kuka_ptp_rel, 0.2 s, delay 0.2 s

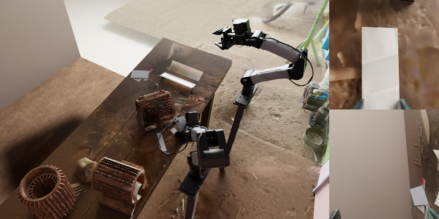R joints 2 35 45 -32 15 94, 257 -343 289, 91 -21 -36, -36 5 -93, 59. L joints -50 58 10 -7 -16 -21, 179 168 14, 56 -24 -79, -41 -91 -1, 24. Camera -186 859 1093, 37 -56 -75, -84 -54 -1

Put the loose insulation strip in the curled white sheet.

R: GRIP(59.9)
L: PTP_REL {A1 -2.21, A2 0.40, A3 3.91, A4 -3.74, A5 -0.03, A6 -0.30}
L: GRIP(12.3)
